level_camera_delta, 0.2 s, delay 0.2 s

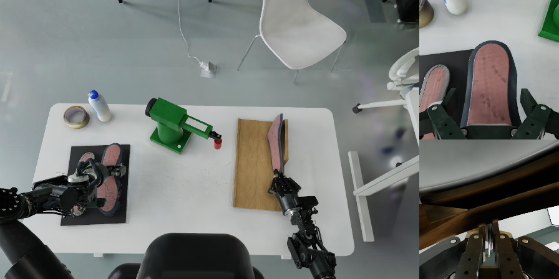R 283 1142 360, -18 28 94, -95 -30 -9, 11. L -344 1088 370, 2 83 56, 100 2 -8, 87. Camera 1179, 2 92 40, 100 -2 0

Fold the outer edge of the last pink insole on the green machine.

R495493502501500501489 L501464498500502500501
